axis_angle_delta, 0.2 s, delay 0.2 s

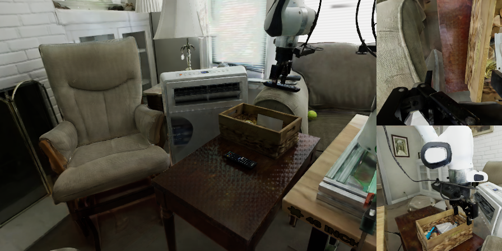R 444 -288 220, 6 4 -100, 1 100 4, 78. Camera -20 682 523, 68 -59 -44, -68 -73 -7

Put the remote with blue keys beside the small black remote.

position: 2.1 -8.3 0.5; rotation: 0.08 0.89 0.45 1.3; gripper: 7.8
